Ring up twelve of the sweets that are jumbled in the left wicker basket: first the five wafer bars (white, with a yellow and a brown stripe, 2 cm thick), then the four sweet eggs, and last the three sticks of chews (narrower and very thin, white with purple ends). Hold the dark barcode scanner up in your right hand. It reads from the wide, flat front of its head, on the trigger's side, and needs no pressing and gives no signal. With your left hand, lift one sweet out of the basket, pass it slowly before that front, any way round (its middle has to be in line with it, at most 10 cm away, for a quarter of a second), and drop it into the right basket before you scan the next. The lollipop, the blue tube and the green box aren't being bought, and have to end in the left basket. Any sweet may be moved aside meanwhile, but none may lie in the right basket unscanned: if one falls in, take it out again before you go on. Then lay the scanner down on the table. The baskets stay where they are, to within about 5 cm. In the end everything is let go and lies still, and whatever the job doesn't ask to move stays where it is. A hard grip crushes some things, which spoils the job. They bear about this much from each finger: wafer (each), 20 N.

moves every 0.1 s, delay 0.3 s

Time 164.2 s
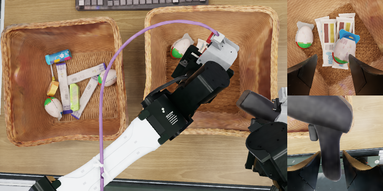C584 R545659230504592539600500490040 L508675275542569559580502441060

L421483477500529501500
L421496476498531501500
L423513475499532500500
L429521474500533498500
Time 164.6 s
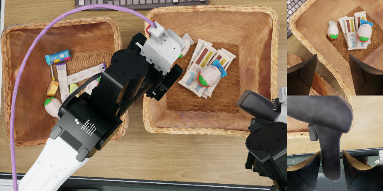C584 R545659230504592539600500490040 L481658275553564555570503429060

L448543473502533496500
L465558475504532495500
L486562479506528494500
L498553488509524493500
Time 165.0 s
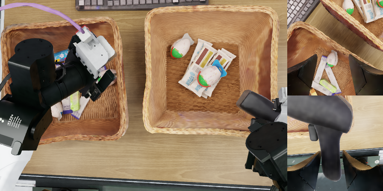C584 R545659230504592539600500490040 L456664274561565546558503419060

L505534500511519492500
L506523505510515493500
L507510505508511493500
L508502502505508494500
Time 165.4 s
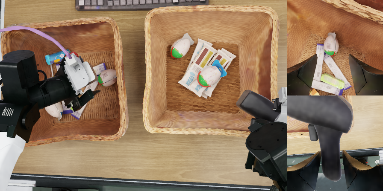C584 R545659230504592539600500490040 L449685267570563534541503409060

L508498500503507494500
L508499498501505495500
L507500497500505495500
L507501496499504495500
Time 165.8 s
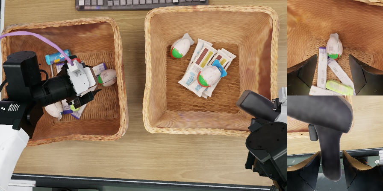C584 R545659230504592539600500490040 L449687269572560534537508407060

L506502496498504496500
L504502496498502497500
L502501497
L501500498
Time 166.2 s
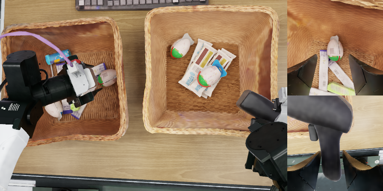C584 R545659230504592539600500490040 L450687269575558532534507406060

hold
hold
hold
hold
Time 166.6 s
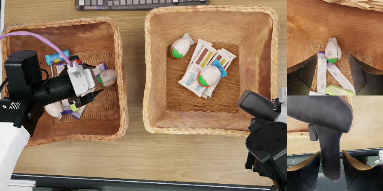C584 R545659230504592539600500490040 L451687269576557531534507406060

hold
L500510501
L501519503501500501500
L502533506502501501500
L504543511504501502500
L505537514505501502500
L505526515507501502500
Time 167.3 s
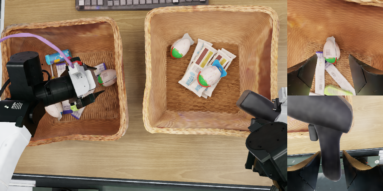C584 R545659230504592539600500490040 L451694267576557530534504406059

L503509516508500502500
L503500515508500502500
L502498511506500502500
L502500508504500502500
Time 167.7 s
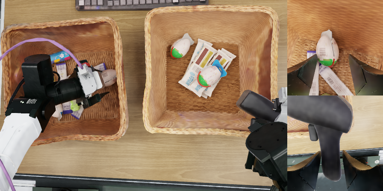C584 R545659230504592539600500490040 L451703269576557530533505406059

L502501505502500502500
L502501504
L501502503
L500501503
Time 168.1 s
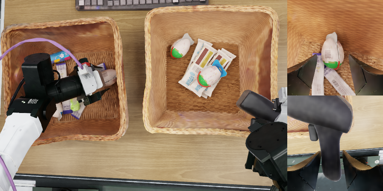C584 R545659230504592539600500490040 L451702270576556532533508406059

L499501503
L499500502
L500499502
L500499502
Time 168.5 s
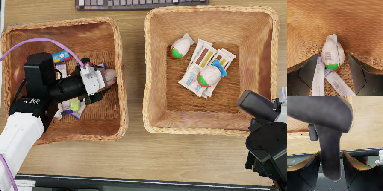C584 R545659230504592539600500490040 L452703271576557532533509406059

L500498501
L501498501
L500498501
L501498501
L500498501
L500498501
L500498501
L500498501
L500498501
L500498501
L500498501
L500498501
L500498501
L501501502
L502505501
L502505501
L502508502
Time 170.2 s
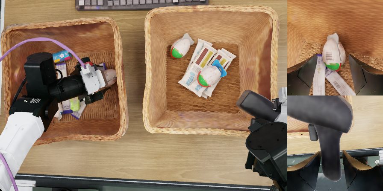C584 R545659230504592539600500490040 L452703271575557532533509406059

L502510501
L502510501
L502511500
L502512500
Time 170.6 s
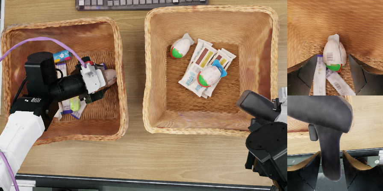C584 R545659230504592539600500490040 L452704272575557532533509406059

L502511499
L502513498
L502514497
L502513497
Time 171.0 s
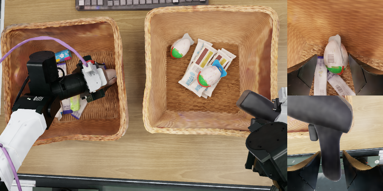C584 R545659230504592539600500490040 L452705273576557533533510406059

L501515496500500500500
L501516496
L501516494
L501515493
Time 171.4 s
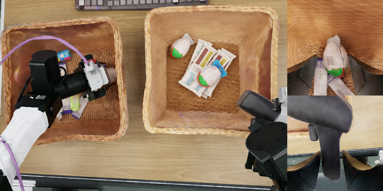C584 R545659230504592539600500490040 L453706274576556533533511406059

L501512492
L500511491498500500494
L500511491497500501494
L500511490497500501488
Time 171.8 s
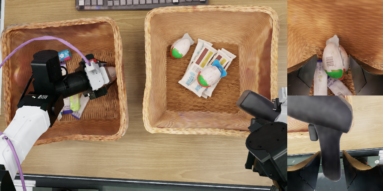C584 R545659230504592539600500490040 L453708275576555534533512406059

L500510491497500501488
L500507494498499501488
L499505497499499500488
L499505496498499501494
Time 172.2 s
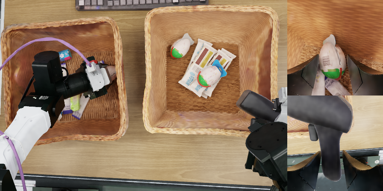C584 R545659230504592539600500490040 L453709273576556533533511406047

L499505496498500501494
L499505496498500501494
L499505496498500501504
L499505496
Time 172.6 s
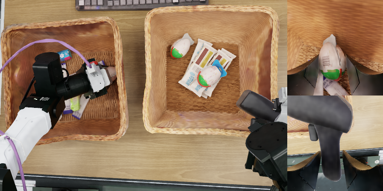C584 R545659230504592539600500490040 L453709274576555534534511406046

L499505496
L499505496
L499505496
L499505496
L499505496
L498499496
L498493496
L497485496
L496477495
L492463494497497502500
L488449497498496502500
L485439503500494502500
L482436506500492502500
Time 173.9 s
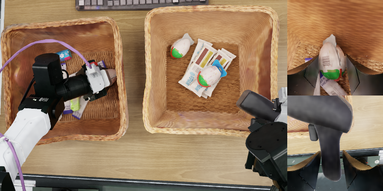C584 R545659230504592539600500490040 L453709270575558531534506406047

L482449505499491501500
L484462501497492501500
L489474500497495500500
L492479502499496500500
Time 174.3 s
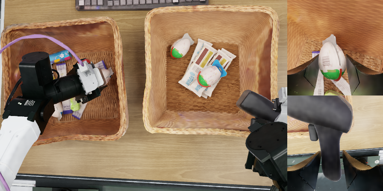C584 R545659230504592539600500490040 L449695271572560535538507408047

L494478506502497500500
L495478508504498499500
L495477510505498499500
L496476511506499499500
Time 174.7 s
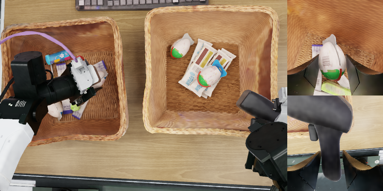C584 R545659230504592539600500490040 L448694268570564532541501409047

L497478510506499499500
L499483506505500499500
L500492502
hold
